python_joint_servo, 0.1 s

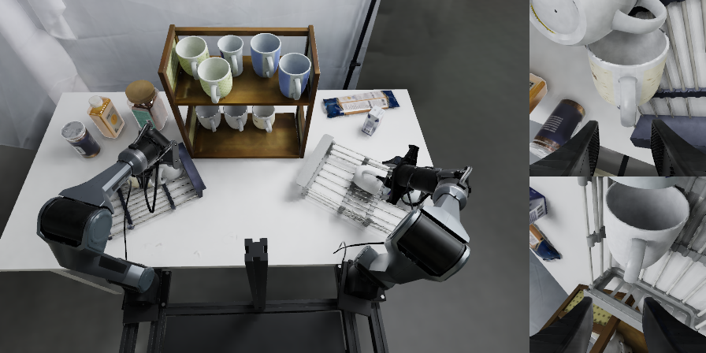R joints -29 76 -39 49 53 32, 268 -380 156, 61 27 -75, -78 39 -49, 36. L joints -20 89 -57 38 63 47, 308 332 142, 24 50 -83, -95 -7 -32, 37. Camera -162 -22 900, 49 -2 -87, -2 -100 0
right.servo_j([-0.508, 1.324, -0.674, 0.860, 0.926, 0.560])
right.gripper.move(0.036)
left.servo_j([-0.351, 1.545, -0.997, 0.658, 1.103, 0.817])
left.gripper.move(0.037)

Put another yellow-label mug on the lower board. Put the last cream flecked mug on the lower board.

right.servo_j([-0.550, 1.409, -0.720, 0.840, 1.002, 0.595])
left.servo_j([-0.352, 1.555, -0.994, 0.664, 1.112, 0.803])
left.gripper.move(0.036)
